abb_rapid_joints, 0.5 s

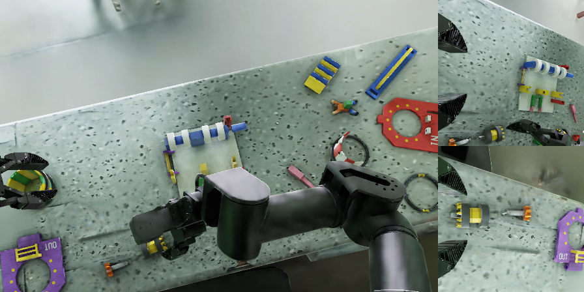R joints -51 -23 73 -132 -9 79 50, 261 99 75, -11 48 -87, 97 24 1, 61. L joints -94 90 -91 -119 43 33 -61, 400 300 211, 14 -56 -82, -97 -25 0, 55. Camera 148 -13 1018, 31 -5 -95, -17 -99 0
T_ROB_R: MoveAbsJ [-50.7,-22.9,72.7,-131.7,-9.2,79.3,50.3], vmax, fine, tool0;
T_ROB_R: g_MoveTo 61.4;
T_ROB_L: MoveAbsJ [-94.3,90.1,-90.5,-118.8,43.1,33.3,-60.9], vmax, fine, tool0;
T_ROB_L: g_MoveTo 55.0;

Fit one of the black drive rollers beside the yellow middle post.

T_ROB_R: MoveAbsJ [-47.6,-20.1,75.8,-126.2,-7.2,75.5,47.1], vmax, fine, tool0;
T_ROB_R: g_MoveTo 61.9;
T_ROB_L: g_MoveTo 55.8;
